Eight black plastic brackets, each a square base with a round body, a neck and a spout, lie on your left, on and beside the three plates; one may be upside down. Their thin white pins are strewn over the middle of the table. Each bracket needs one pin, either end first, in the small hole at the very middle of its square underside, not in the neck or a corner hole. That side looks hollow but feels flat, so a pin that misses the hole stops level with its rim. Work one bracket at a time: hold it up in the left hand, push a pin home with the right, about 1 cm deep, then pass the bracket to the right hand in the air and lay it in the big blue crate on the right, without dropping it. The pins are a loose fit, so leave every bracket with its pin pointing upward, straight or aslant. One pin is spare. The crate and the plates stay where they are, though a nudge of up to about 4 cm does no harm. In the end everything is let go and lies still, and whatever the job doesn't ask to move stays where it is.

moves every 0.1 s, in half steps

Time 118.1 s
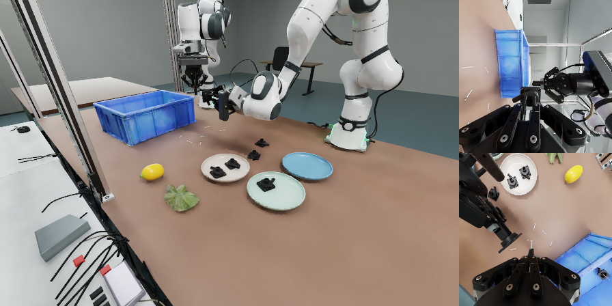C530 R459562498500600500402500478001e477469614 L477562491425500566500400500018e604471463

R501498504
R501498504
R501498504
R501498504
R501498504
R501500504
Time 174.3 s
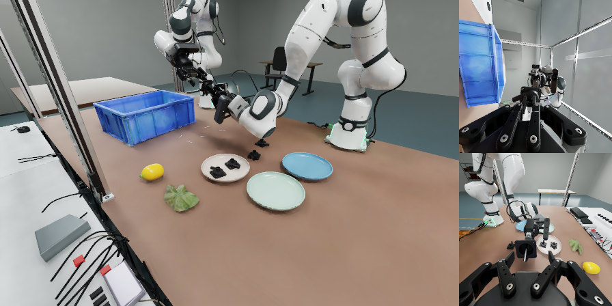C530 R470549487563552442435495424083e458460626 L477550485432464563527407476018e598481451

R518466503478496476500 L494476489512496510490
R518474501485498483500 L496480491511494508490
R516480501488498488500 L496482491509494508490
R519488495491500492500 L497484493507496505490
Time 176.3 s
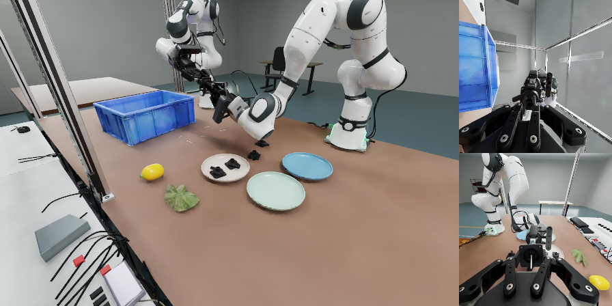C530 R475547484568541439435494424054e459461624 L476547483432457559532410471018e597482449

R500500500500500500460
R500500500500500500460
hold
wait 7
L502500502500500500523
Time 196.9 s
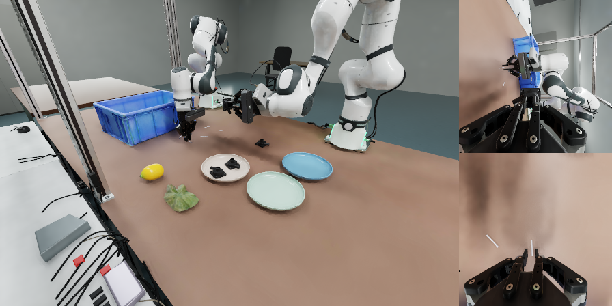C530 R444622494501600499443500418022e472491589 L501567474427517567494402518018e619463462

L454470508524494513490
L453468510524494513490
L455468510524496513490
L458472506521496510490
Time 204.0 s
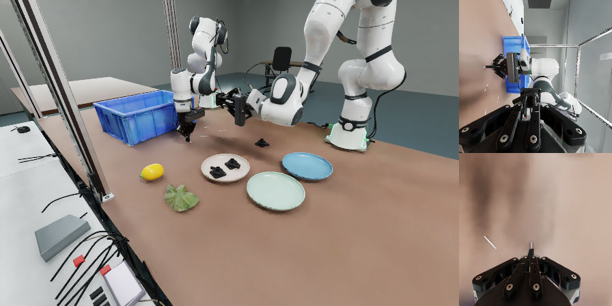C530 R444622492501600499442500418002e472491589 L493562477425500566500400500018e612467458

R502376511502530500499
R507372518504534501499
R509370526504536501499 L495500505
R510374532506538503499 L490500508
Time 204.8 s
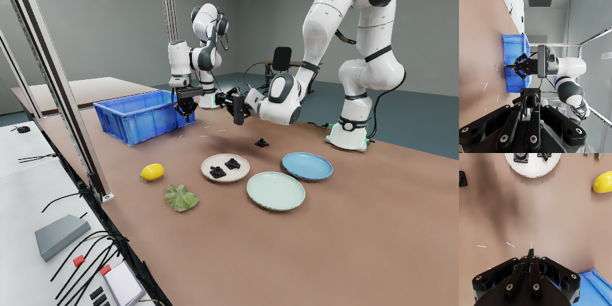C530 R447593492502600498419500442002e474479600 L492562480426501567499400500018e611467459

R518388554506538503499 L440498540
R520388557504540501499 L433500542
R520392559504540501499 L431504540
R522396555504538501499 L432510536
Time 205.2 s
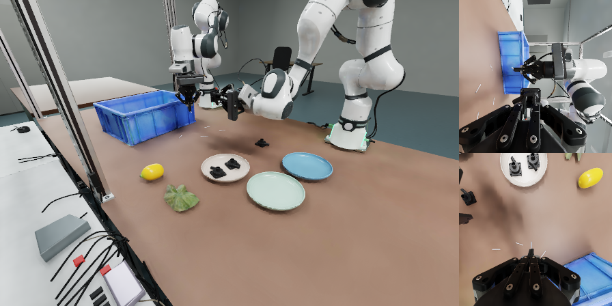C530 R451580495501600498410500457002e474473607 L486561487426501567500400502018e610468462

R521404553506536501499 L438512529
R519416548506532501499 L443514522
R517430540506528503499 L450514515
R514440533504524503499 L458512508
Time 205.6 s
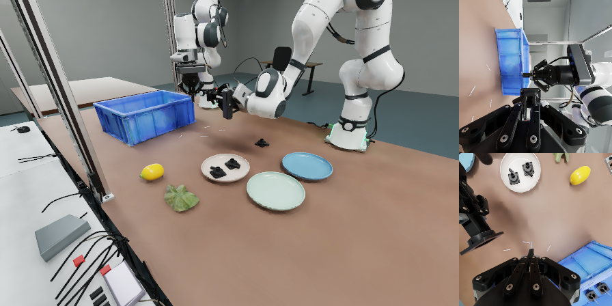C530 R455571497502600498405501469002e473469612 L481561490426502567500400502018e607469462

R509450526504520503499 L462510505
R505456525504516503499 L467510502
R502460521506512503499 L469508500
R501462518505510505499 L471508501
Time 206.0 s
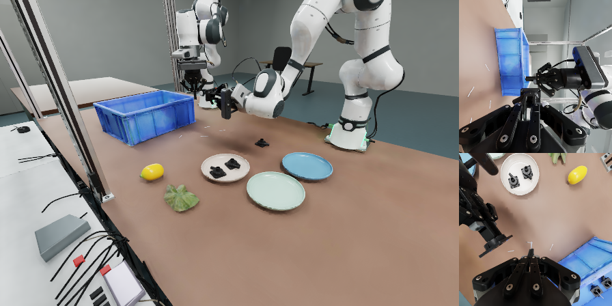C530 R459567498502600498403502475002e473468614 L480561491426501567500400502018e606470462

R501464514505508505499 L474510499
R497468514505506505499 L474510499
R498472512505506505499 L476510500
R498474510503506505499 L478510500
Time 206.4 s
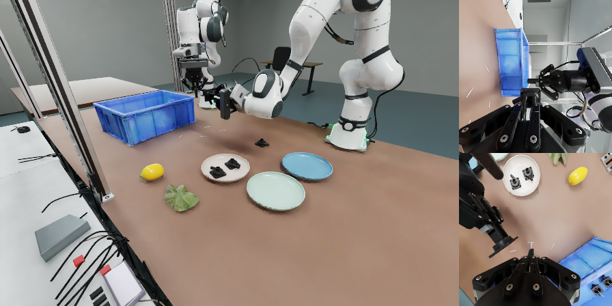C530 R460565497503600498403502476002e473468614 L478562492425501567500400501018e605470462

R496476509503506505499 L484508499
R494478511503506505499 L491504496
R494480513505506505499 L497498493
R492482513505506505499 L503494494
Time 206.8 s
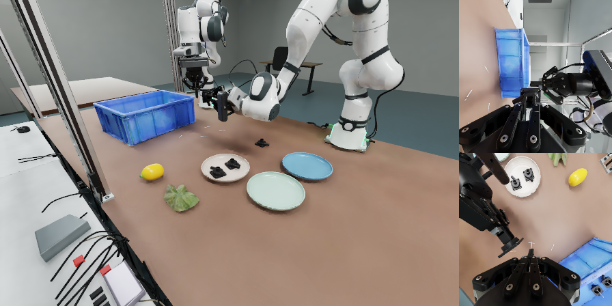C530 R461565497503600498403502476002e473468614 L476563491425500566500400500018e603472461

R492482513505506505499 L505492497
R492482513505506505499 L506494499
R490484510503506507499 L508494501
R492488509 L507494503
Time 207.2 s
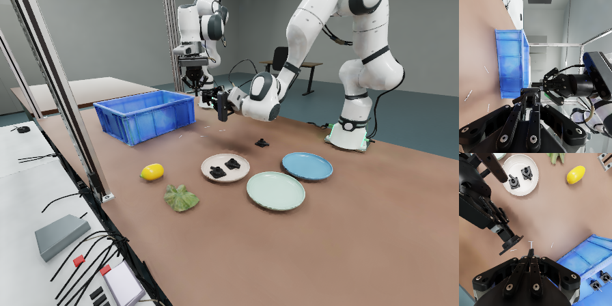C530 R460563498501600499402501478002e474468614 L476563491425500566500400500018e603472461

R495492507 L507496503
R499496506 L508496501
R499498506 L506496501
R501498504 L506496501
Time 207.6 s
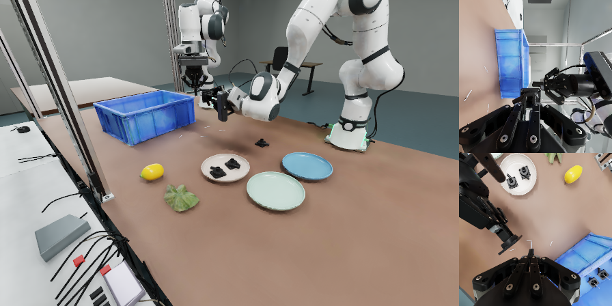C530 R459563498499600500402499479002e474468614 L476563491425500566500400500018e603472461

R501498504 L506496501
R503498505 L508498501
R501500504 L508500501
R501500504 L506502501
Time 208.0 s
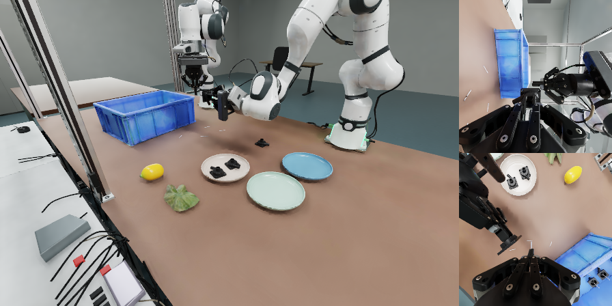C530 R459562498499600499402499479002e474468615 L476562491425500566500400500018e604472461

R501502504 L504502501
R501502504
hold
hold
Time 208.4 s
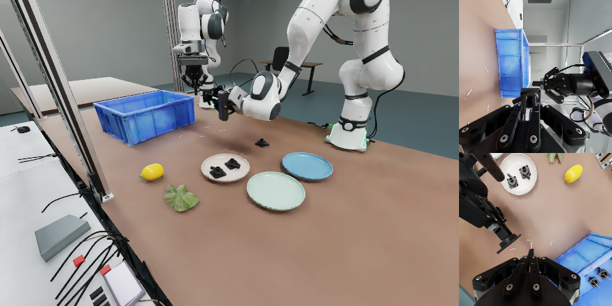C530 R459563499500600500402500479002e473467615 L477562491425500566500400500018e604472461

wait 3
R501502496
hold
R511502498
R520502502
R532504504
R540504505
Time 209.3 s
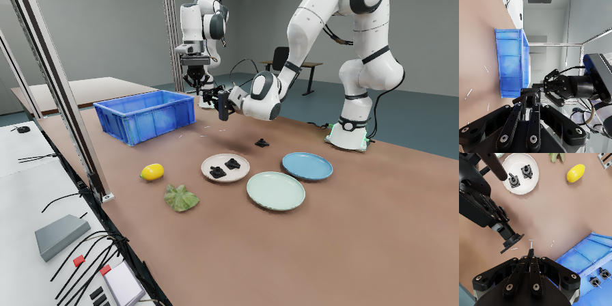C530 R462563499500600500402500478002e474467616 L477562491425500566500400500018e604472461

R541502508
R537502507
R529500505
R524500504
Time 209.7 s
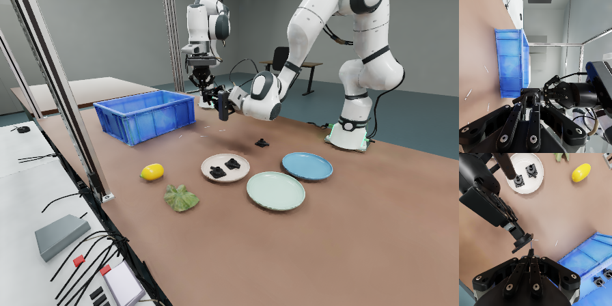C530 R468563501500600500402500478002e475467617 L477562491425500566500400500018e604472461

R516500501
R512500500
R507500497
R503500496
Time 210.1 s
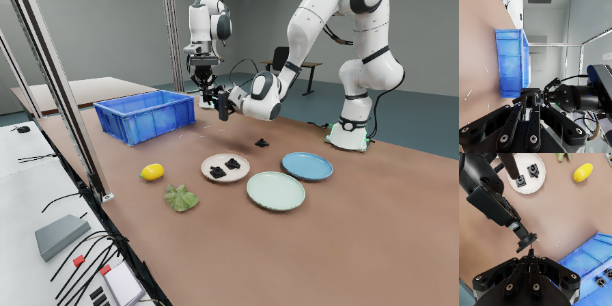C530 R470563501500600500402500478001e475466618 L477562491425500566500400500018e604472461

hold
hold
hold
hold
hold
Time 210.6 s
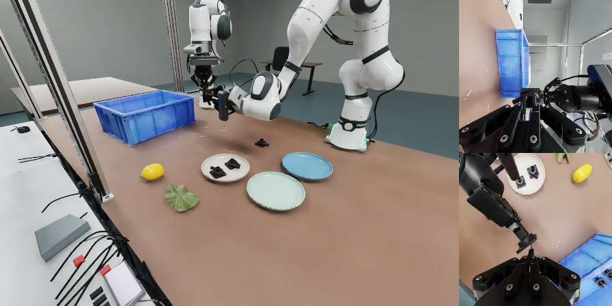C530 R470563501500600500402500479001e475466618 L477562491425500566500400500018e604472461

hold
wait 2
R500500500502490500499
R500502500502478500499
R498502500502466500499
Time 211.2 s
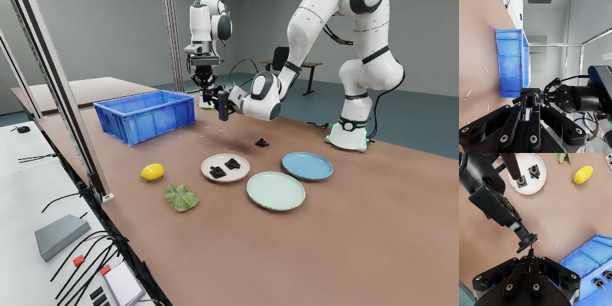C530 R470563501499600499403499474001e475466618 L477562491425500566500400500018e604472461

R498500500502458498499
R500500498502456498499
R500498498500454498499
R502498498500454498499
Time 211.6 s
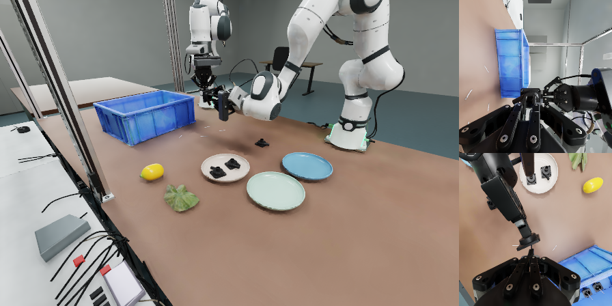C530 R470563501499600500409499458001e474466618 L477562491425500566500400500018e604472461

R504498499500454498499
R504498499500454498499
R504498499500454498499
R501500494502462498499
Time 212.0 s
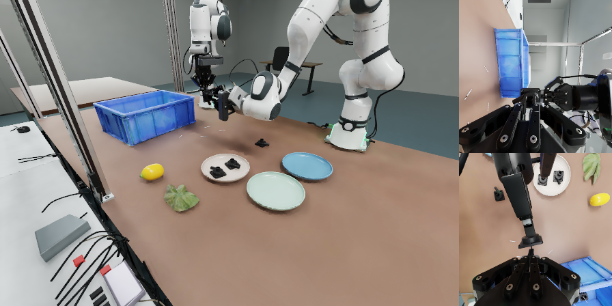C530 R469563501499600499421499439001e474466618 L477562491425500567500400500018e604472461

R499502492502470498499
R498502489502476498499
R497502485502480498499
R497502483502480498499
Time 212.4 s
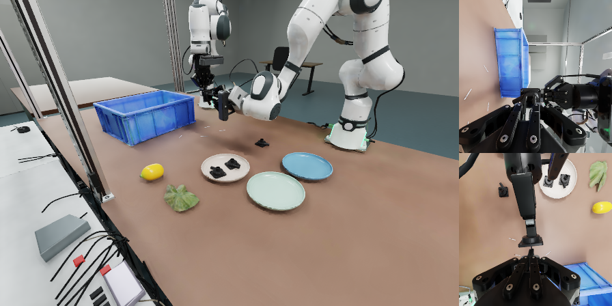C530 R469563501499600499428499431001e473466617 L477562492425500567500400500018e604472461

R497502483502480498499
R499504482502484498499
R501504482502490498499
R506504481502492498499
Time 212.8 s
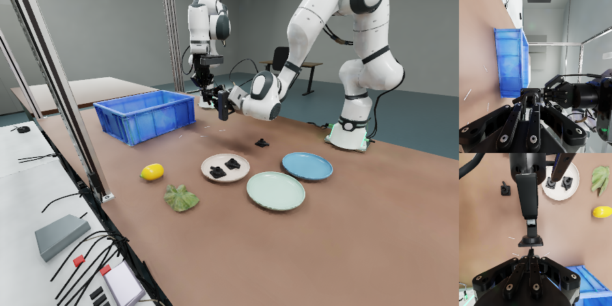C530 R469563500500600499431499427001e473466617 L477562491425500567500400500018e604472461

R508504479502494500499
R510504479502494500499
R510506478502494500499
R512506480502494500499
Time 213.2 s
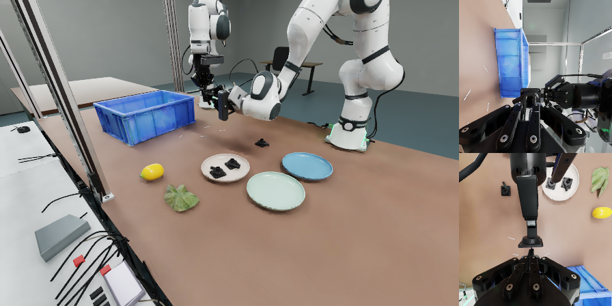C530 R469563500500600499432499427001e473466617 L477562491425500567500400500018e604472461

R512506480
R510506481
R510506481
R507506483
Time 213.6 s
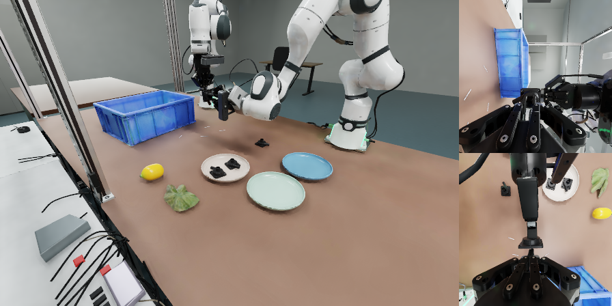C530 R469563499499600499432499427001e473466616 L477562491425500567500400500018e604472461

R507506483
R507506485
R504506489
R503504494
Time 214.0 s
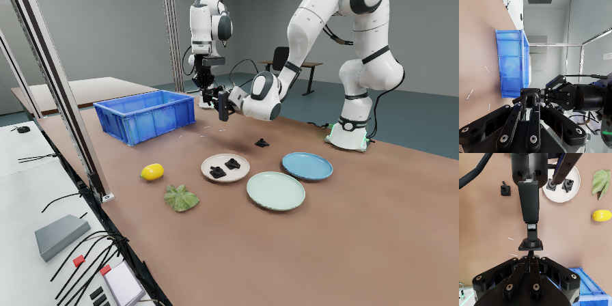C530 R470563497499600500433499425001e474468615 L477563491425501566499400500018e604472461

R503500496 L499496504
L499494506
L499492508
L499492508
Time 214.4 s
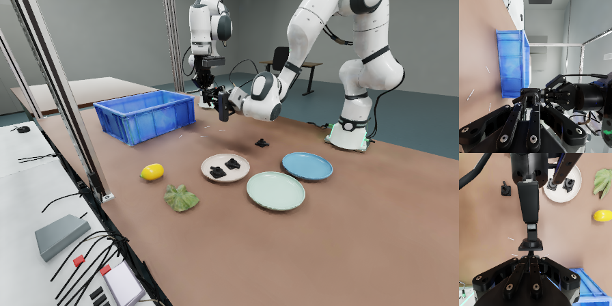C530 R470564497499600500434500425001e475468614 L477563490425501566499400500018e604472461

L499492508
L499492508
L499492508
R502498500500500498540 L499492508
R502498500500500498540 L499492508
R502498500500500500540 L499492506
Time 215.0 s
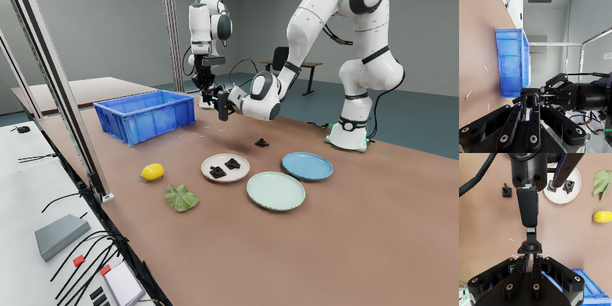C530 R471563497501600500433501425021e475468614 L476563492425500567500400500018e604472461

R495502503500500502540 L500498498
R498502502500500502540 L501498496
R498502500500500502540 L503500496
R498502500500500502529 L503502496
